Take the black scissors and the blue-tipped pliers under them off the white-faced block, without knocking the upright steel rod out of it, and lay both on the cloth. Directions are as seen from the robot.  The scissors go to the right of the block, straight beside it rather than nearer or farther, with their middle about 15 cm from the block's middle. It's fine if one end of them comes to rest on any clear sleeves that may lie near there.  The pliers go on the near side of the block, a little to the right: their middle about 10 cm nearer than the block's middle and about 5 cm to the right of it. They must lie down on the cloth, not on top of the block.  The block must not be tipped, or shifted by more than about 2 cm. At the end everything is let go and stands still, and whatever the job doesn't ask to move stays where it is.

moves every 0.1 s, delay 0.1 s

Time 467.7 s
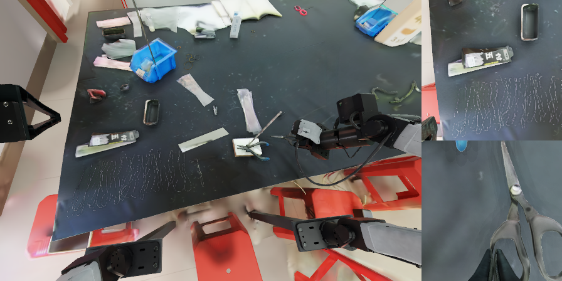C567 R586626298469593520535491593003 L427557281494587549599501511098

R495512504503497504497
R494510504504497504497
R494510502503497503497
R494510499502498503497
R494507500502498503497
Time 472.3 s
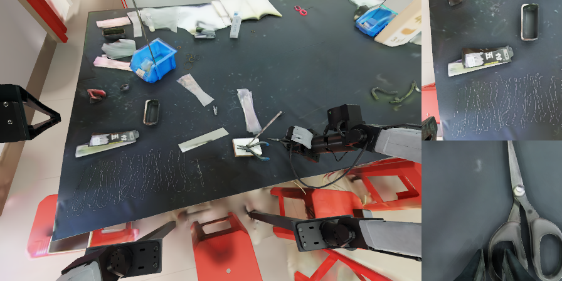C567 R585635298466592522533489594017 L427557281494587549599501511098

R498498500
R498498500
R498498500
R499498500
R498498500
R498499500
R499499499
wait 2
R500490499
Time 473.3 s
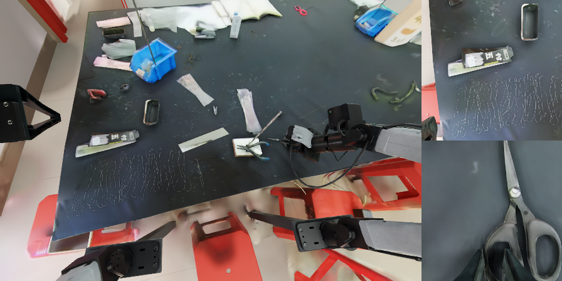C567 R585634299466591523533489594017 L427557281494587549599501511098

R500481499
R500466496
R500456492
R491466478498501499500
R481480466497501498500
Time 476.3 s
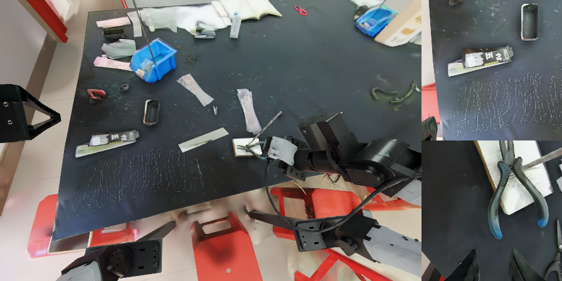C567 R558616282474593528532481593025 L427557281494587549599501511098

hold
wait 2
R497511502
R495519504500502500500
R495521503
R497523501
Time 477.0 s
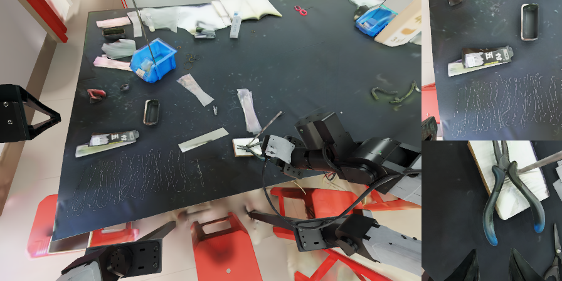C567 R557620284475592529534481592025 L427557281494587549599501511098

R496521501
R496520502
R497516500
R498514498
R498513497
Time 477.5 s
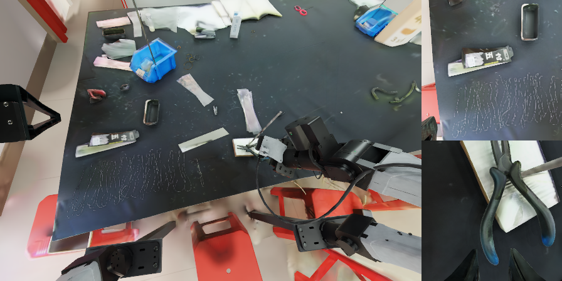C567 R556624286475592530535480591025 L427557281494587549599501511098

R499515496
R500515496
R500514496
R500514496
R501513495
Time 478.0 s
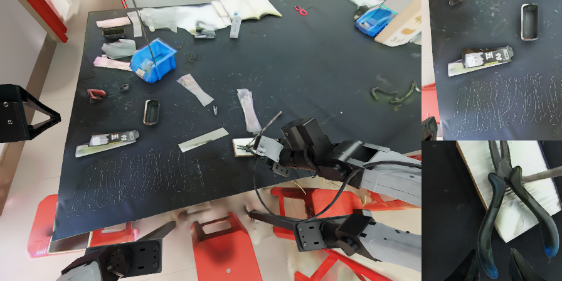C567 R555626287474592530535480591025 L427557281494587549599501511098

R502511494
R502509493
R502508493
R503508493
R503509492
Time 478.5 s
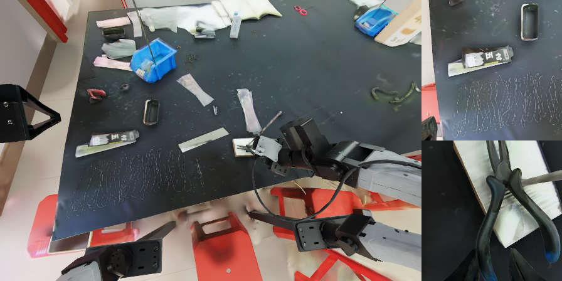C567 R554627287474592531535479591025 L427557281494587549599501511098

R502507493
R501505495
R501501499
R501500500
hold
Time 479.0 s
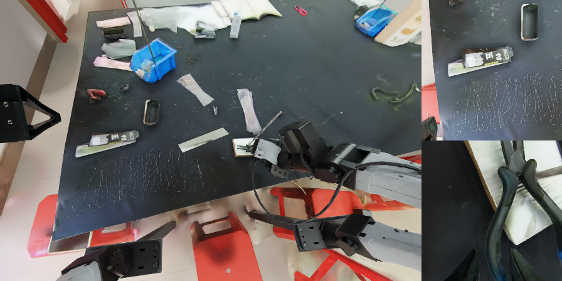C567 R555629286475592529534481592025 L427557281494587549599501511098

R501500500500501500474
R501500500500501500474
R501500500500501500489
R500500500500501500490
R500500500500500500490
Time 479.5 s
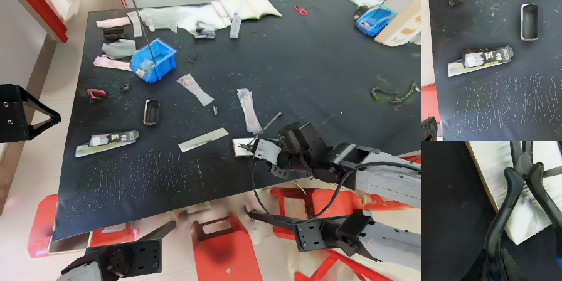C567 R555629285475592529535481592011 L427557281494587549599501511098

R500494499
R499487497
R499476494
R498465492
R505463488501497501490
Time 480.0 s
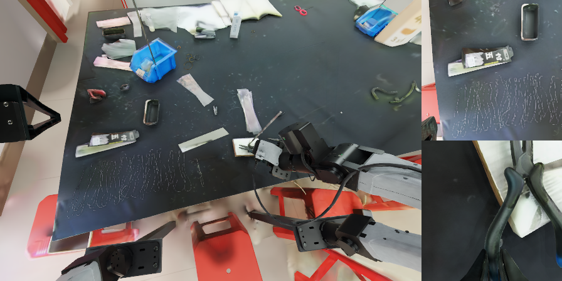C567 R556625283476593527534482592011 L427557281494587549599501511098

R515466482502494502490
R527484475500491501490
R532502472499488501490
R533515470497486499490
R520512478497487500490
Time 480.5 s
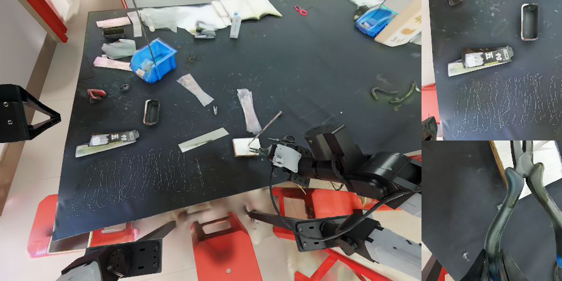C567 R566622275475593527530481593011 L427557281494587549599501511098

R509509486499488502490
R503510492501489503490
R503513492501491504490
R500508496502492504490
R495504502504494505490
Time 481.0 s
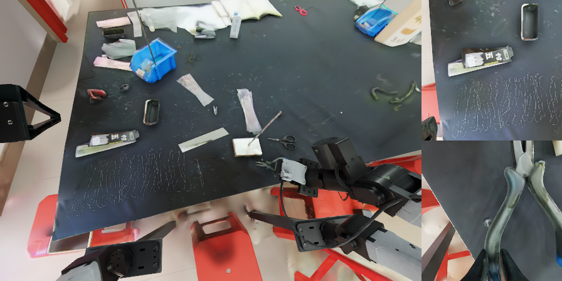C567 R572630269475595520522486596011 L427557281494587549599501511098

R492502505505495505490
R493503505504496504490
R493503504503496504490
R493501504503496504490
R494502503502496504490
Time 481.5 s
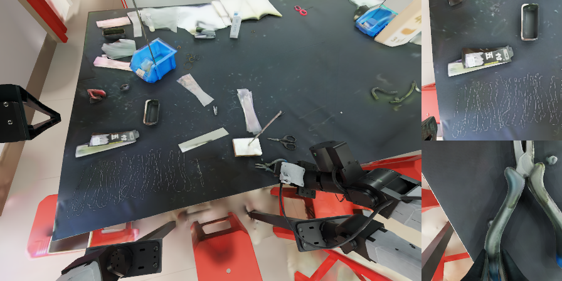C567 R572632270474594522521483596011 L427557281494587549599501511098

R494503503502497504490
R494504503501497503490
R495503501501497503490
R496503498499497502490
R498502496498497502490
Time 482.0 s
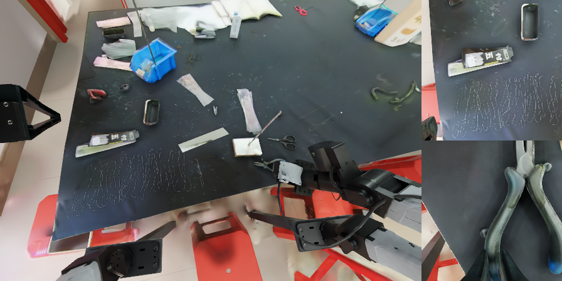C567 R571633272472593525520480596011 L427557281494587549599501511098

R498502495498498502490
R498502495498498502490
R498502495498498501490
R498502495498498501490
R499502495498498501490
R499502495
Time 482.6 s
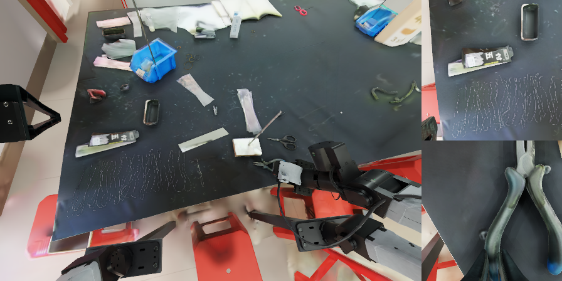C567 R570633272471592525519480596011 L427557281494587549599501511098

R500502495
R500502495
R501502495
R501501496
R501501497
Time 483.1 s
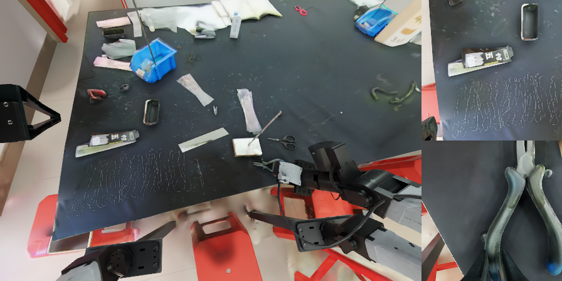C567 R570633271469592524519481596011 L427557281494587549599501511098

R501501497
R501501497
R501501497
R501501497
R501501497
R502501498
R502501498
R502501498
R501501498
R501501499
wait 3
R501501499499500499524
R501501499499500499524
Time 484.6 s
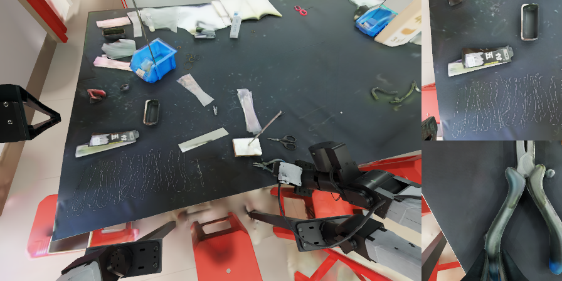C567 R570634270470593522518483597024 L427557281494587549599501511098

R500500501500500500518
R499498505
R499498505
R499498505
R499489505
R500480505
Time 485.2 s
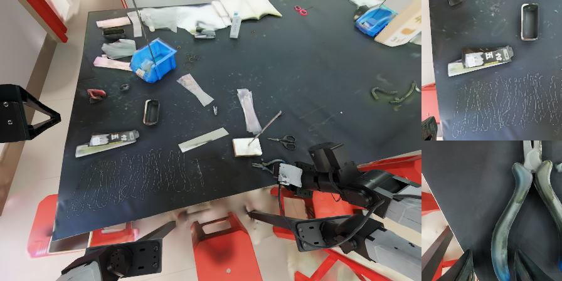C567 R571634269470593520518485597033 L427557281494587549599501511098

R502463507
R501446513504500501500
R510440533504499503500
R520444545501497503500
R525458546498496502500
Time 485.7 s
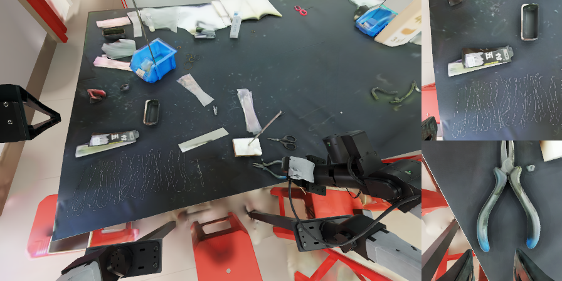C567 R577618277471594518524489596033 L427557281494587549599501511098

R520468539498491501500
R517471534499490502500
R510475526502491502500
R513475530502493502500
R514475531502493502500
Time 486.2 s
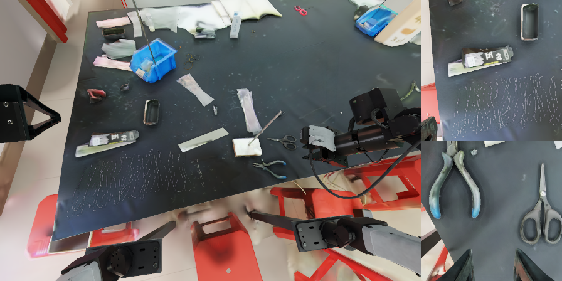C567 R584611288469595508518498598033 L427557281494587549599501511098

R517473536501494502500
R515476532503495501500
R511479525502495501500
R509482520502495500500
R509483520502497500500
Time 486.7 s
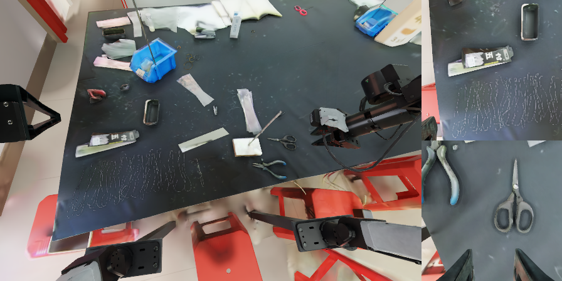C567 R590606297467594504515501599033 L427557281494587549599501511098

R508485519503497500500
R507486517503498500500
R507487516503498500500
R506488516504498500500
R506488515504498500500
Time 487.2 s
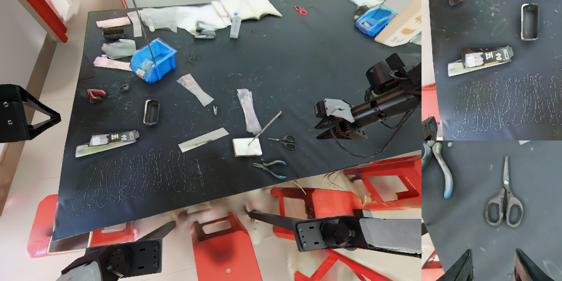C567 R592603301467594501513504599033 L427557281494587549599501511098

R506488515504498500500
R505489515504499500500
R504490513504499500500
R502492511504499500500
R502492510505499500500
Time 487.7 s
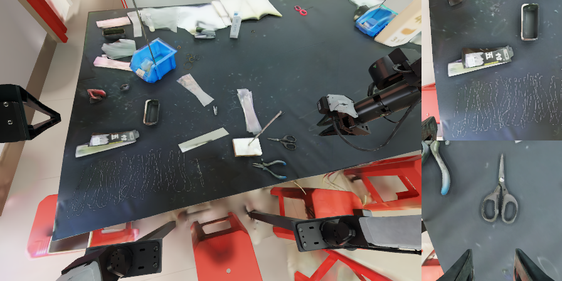C567 R593602302467594499513505599033 L427557281494587549599501511098

R502492511505499500500
R502492511505499500500
R502492511505500500500
R501494509505500500500
R501497506503500500500
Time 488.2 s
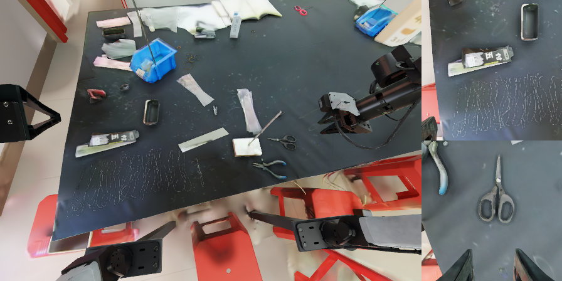C567 R594601304466594501512503599033 L427557281494587549599501511098

R501498505
R501498504
R500499503
R500500502
hold
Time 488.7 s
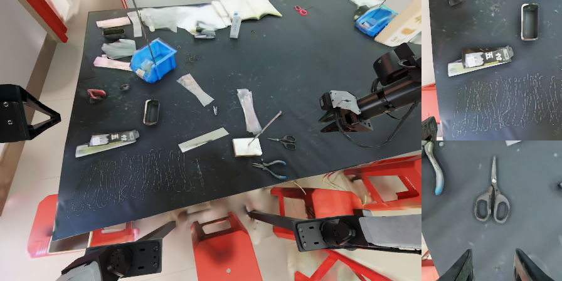C567 R594600305466594503512501599033 L427557281494587549599501511098

hold
hold
hold
hold
hold
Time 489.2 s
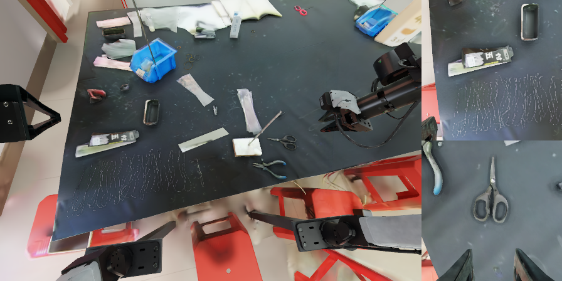C567 R594600305466594503512501599033 L427557281494587549599501511098

hold
hold
hold
hold
hold
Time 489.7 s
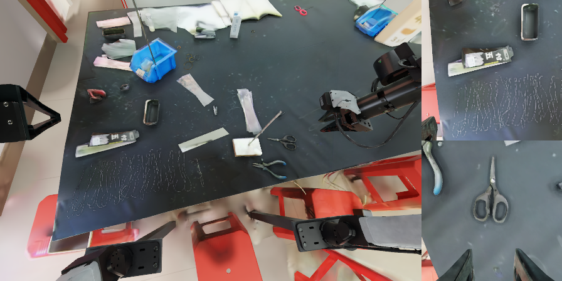C567 R594600305466594503512501599033 L427557281494587549599501511098

hold
hold
hold
hold
hold
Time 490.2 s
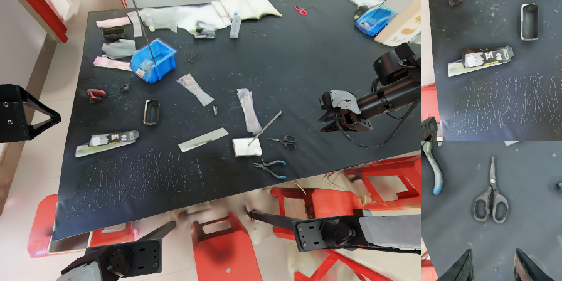C567 R594600305466594503512501599033 L427557281494587549599501511098

done
